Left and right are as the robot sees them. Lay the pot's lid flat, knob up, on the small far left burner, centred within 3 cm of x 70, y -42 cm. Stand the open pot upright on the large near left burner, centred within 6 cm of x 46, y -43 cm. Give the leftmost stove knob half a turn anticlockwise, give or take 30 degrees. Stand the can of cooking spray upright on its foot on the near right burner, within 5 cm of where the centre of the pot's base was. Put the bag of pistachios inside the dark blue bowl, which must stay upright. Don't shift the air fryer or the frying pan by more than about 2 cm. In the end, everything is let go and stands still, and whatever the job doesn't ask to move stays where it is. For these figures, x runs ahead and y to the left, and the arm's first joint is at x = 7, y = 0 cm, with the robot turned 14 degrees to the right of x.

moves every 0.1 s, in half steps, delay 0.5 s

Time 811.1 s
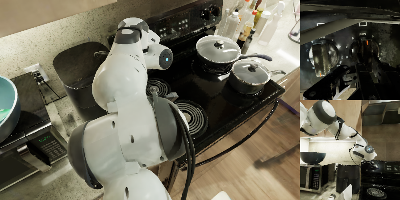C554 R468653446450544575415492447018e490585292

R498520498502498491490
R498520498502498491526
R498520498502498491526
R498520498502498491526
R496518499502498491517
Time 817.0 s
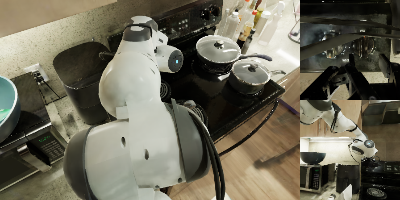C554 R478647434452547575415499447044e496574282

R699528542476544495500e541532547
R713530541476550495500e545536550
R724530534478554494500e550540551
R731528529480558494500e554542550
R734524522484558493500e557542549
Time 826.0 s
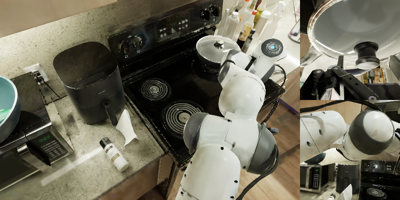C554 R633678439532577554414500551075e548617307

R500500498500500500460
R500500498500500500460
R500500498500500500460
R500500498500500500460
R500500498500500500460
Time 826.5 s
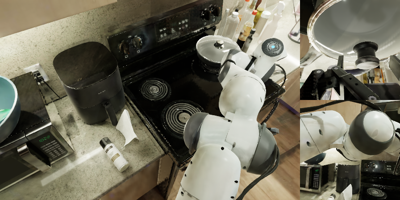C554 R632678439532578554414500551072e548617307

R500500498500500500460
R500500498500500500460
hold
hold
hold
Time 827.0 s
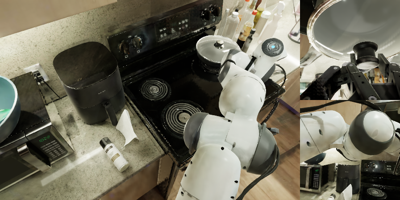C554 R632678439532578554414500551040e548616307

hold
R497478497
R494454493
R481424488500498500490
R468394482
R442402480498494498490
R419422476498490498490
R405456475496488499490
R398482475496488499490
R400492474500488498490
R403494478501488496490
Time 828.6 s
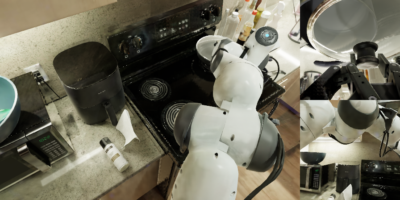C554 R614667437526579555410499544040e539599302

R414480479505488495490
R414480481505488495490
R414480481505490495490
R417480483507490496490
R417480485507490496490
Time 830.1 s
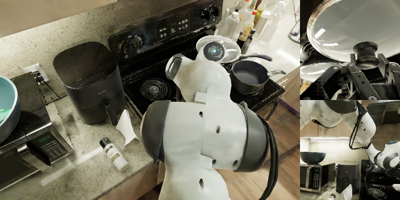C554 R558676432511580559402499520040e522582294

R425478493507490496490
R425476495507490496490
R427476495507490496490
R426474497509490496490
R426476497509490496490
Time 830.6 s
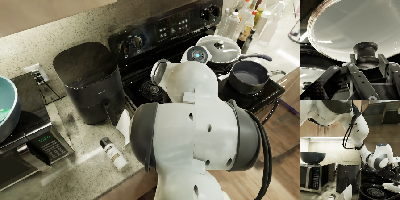C554 R542679430507580560401499513040e517580292

R426476499509492496490
R426480499510492498490
R427482501510492498490
R433496502508494500490
R439508503508496500490
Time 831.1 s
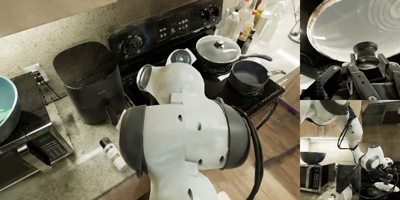C554 R524681428502580560400499504040e513579291

R457522509510498500490
R475530516510500500490
R488532521510502500490
R501518524510504500490
R510510527510504500490
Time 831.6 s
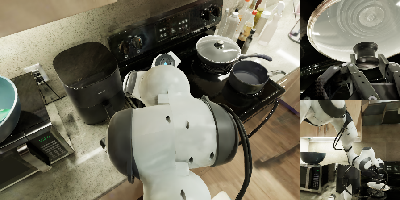C554 R506685425496580559400499495040e508580292

R512502528510504500490
R513498530510504500490
R513496530512504499490
R513496530512504499490
R513502530510504500490
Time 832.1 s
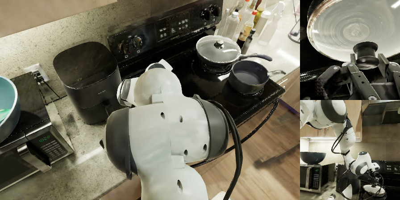C554 R500694423495581559400500492040e507583294

R512506528508504500490
R512510526506504501490
R512506526506504501490
R512506526506504501490
R512506526506504501490
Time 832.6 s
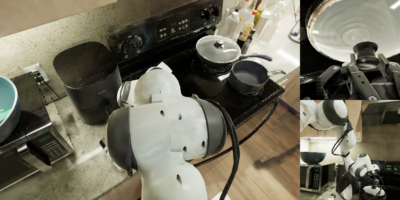C554 R501697424496580560400500493040e507584296

R512506526506504501490
R512506526506504501490
R512506526506504501490
R511504522
R510504520
R510504518
R510504518
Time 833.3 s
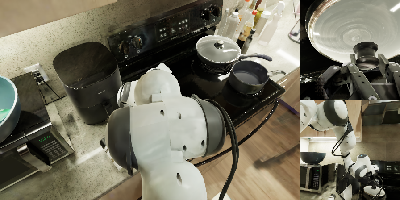C554 R501697424496579561400500493040e507585296

R510504516
R510504516
R507504515
R507504513
R506504511
R506504511
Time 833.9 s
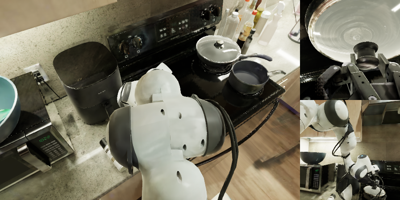C554 R501697425496579562400500494040e507586297

R506504511502502500526
R506504511502502500526
R506504509502502500526
R506500511502502500518
R504494511502502502508
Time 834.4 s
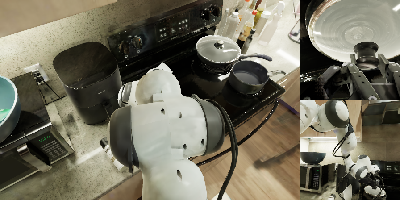C554 R501697426496578562400500494040e507586298

R504492511
R504492511
R504492511
R502492510
R502492510
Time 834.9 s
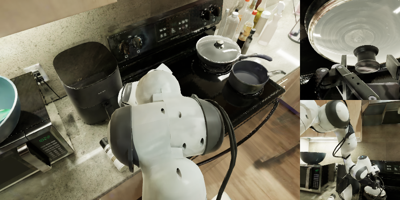C554 R501699425496579562400500494066e507587298

R502494510
R502494510
R503470505
R502446502
R507406492
R510370481
R529362471
R547368459494502499500
R567402457491502498500
R582434460489502498500
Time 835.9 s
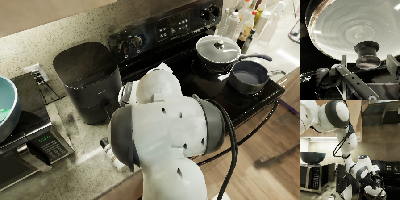C554 R502695427496577563400500494066e508585296

R591466466489502498500
R595484474489500496500
R592492480491500498500
R587492486491500498500
R584488492492498500500
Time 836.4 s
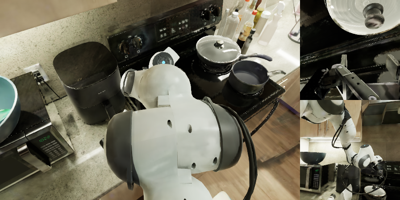C554 R510674427497577564400500495066e510577288

R583484497494498499500
R582482503494498501500
R583486505494500501500
R581488507495500503500
R582492511
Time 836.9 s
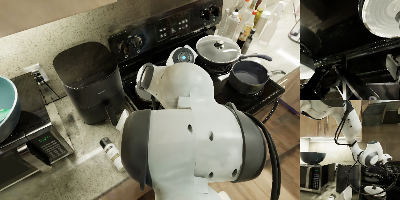C554 R527674424501579561400503498066e516575286

R583494513495498503500
R583496515
R583494517495500503500
R582494519
R582494519497500503500
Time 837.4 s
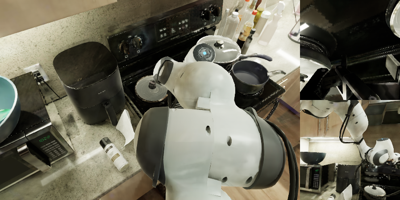C554 R547672424503581558400505499066e522575285

R584494519496498501500
R586496519496498501500
R588496518496500501500
R590496518
R590496518496500501500
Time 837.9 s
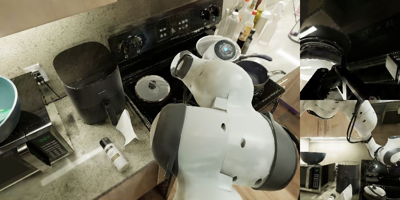C554 R564672424505583556400506500066e528578287

R590494518494498501500
R590494518
R586494519496498501500
R576496519
R561496520496498501500
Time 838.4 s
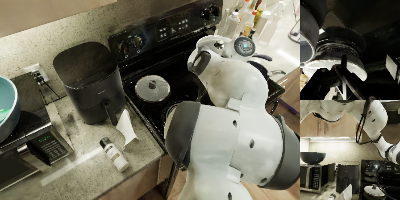C554 R581672425507584554400507501066e534582290

R536496517
R530496516
R525494513
R525494511
R524494509
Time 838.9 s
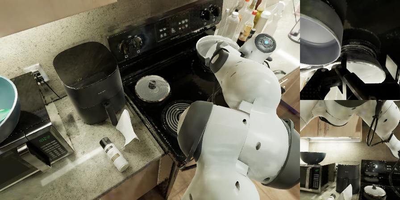C554 R598672426508585552400507502066e540587293

R522494508498496498500
R520496508
R518496506
R518496506
R513496505
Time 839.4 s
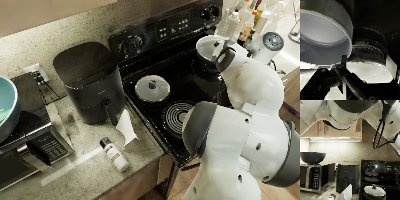C554 R602672428508586551400507503066e543590294

R507496505
R503496503
R498494502
R498494502
R498494502
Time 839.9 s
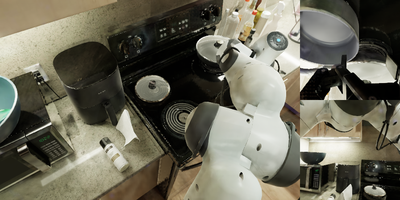C554 R606672428508585551400508503066e544592295

R498494502
R498496500
R498496500
R498496502
R498496502
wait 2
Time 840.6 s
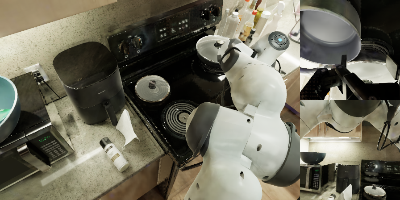C554 R607672428508586551400508502066e545593295

R500518510498498500482
R503538522498500500482
R505560534500500500486
R507576543
R510576547
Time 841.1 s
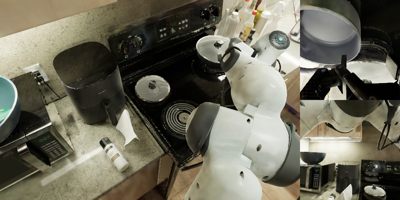C554 R607672428508586551400508502066e545594296

R510566547
R512552545505502497500
R509530535505502497500
R509522531505502497500
R506516529505502497500
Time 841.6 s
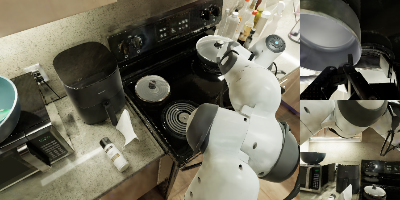C554 R607682432506587549400507501048e546600299

R505516525505502497500
R503516524
R503516522
R505516522
R505516522
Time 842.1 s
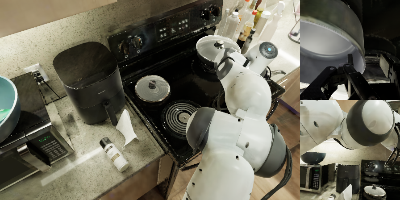C554 R608690436506587549400507500048e548609303

R504514520
R501508516
R501504512
R500498510
R500496508
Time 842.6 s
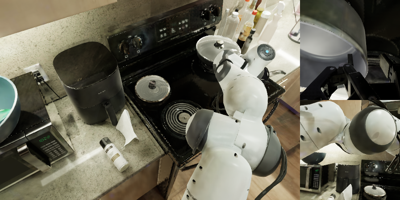C554 R609694438506586550400507500048e549614305

R500496508
R499498506
R499500506
R499500506
R499500506
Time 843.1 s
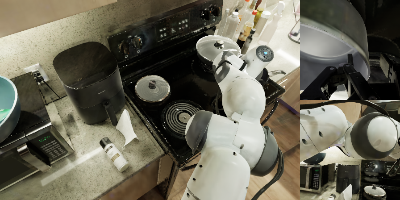C554 R609695440506586551400507500048e549616306

R499500506
R499500506
R499498504
R501498504
R501498504
R501498504
R501498504
R501498504
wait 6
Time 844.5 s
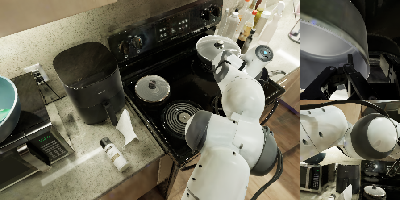C554 R609695440507586551400508500048e549616306

hold
hold
hold
R500500498500500500460
R500500498500500500460
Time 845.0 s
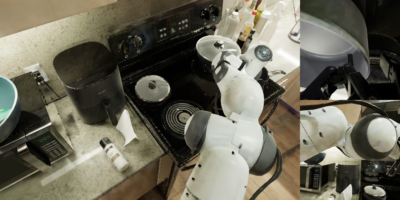C554 R609695441507585551400508501048e549617306

R500502498500500500460
R500502498500500500466
R500502498500500500476
R498502498498500500487
R495502497498500502492
R495504497498500502493
R495504497498500502493
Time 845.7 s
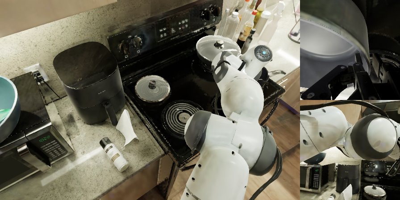C554 R609694441508585552400508501019e549617306

R495504497
R495504497
R495504497
R495504497
R495478495
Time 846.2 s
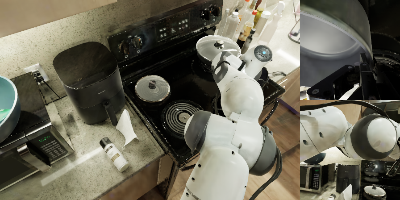C554 R610694441508585552400509502007e548616306

R494454491
R489412486498498500493
R483370479
R460360466498496498493
R443360453499494496493
R427390438499494494493
R419420425499494494493
R420442421501494494493
R419454419503494493493
R420456421503494495493
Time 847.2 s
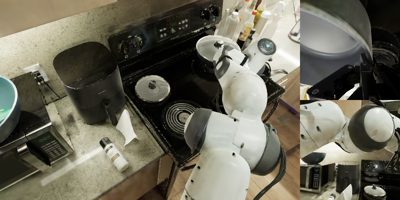C554 R606683440507585552400507502007e546608304

R418454423505494495493
R417450426507492494493
R416446430509492494493
R416444430509492496493
R418444432509492496493
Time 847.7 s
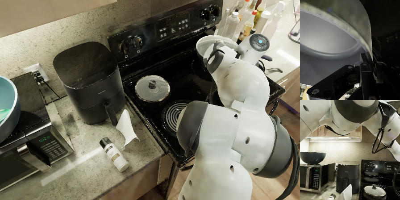C554 R592679430506587549400507499007e539592297

R420444433509494496493
R421442435509492496493
R421442437509494496493
R422442439511494496493
R424442439511494496493
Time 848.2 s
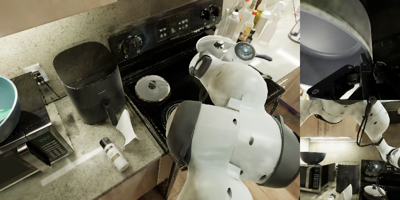C554 R576681419505588548400507496007e533581289

R424442441511494496493
R424442441511494496493
R424442442511496496493
R425442444511496496493
R425442444511496496493
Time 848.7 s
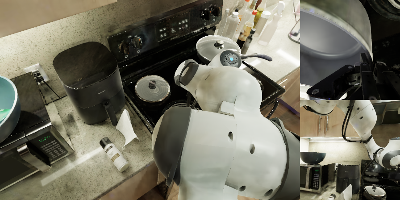C554 R560681408503588548401507493007e527573281

R427442446513496495493
R428440448513496495493
R430442447513496495493
R430442447513494495493
R430446449513494495493
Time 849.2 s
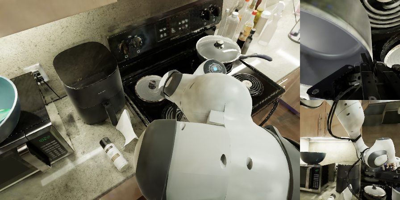C554 R545682397501588547401507490007e521567273

R430452451513494495493
R438468458513496495493
R443484463513496495493
R460500476513496495493
R477506489513496495493
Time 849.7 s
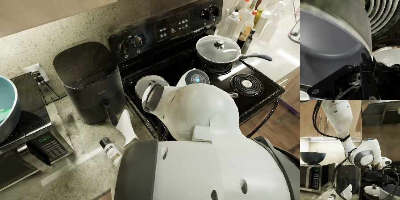C554 R531682388500588547401507487007e516564266

R490506502513498495493
R503492516513496493493
R511488524513496493493
R516486527511496494493
R516492525509496494493
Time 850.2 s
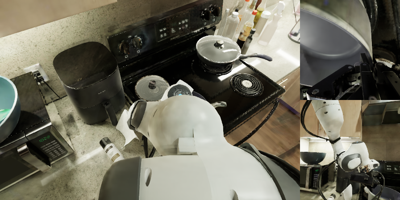C554 R517688377499588547401506486007e513562263

R515496523509496494493
R513498522507496496493
R513500522507496496494
R512502520505496497494
R510504518505496497494
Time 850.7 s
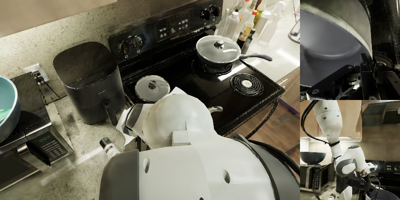C554 R516693376500587549401507486007e513564266

R510504518505496497494
R510504516
R509504514
R511504514
R511504514
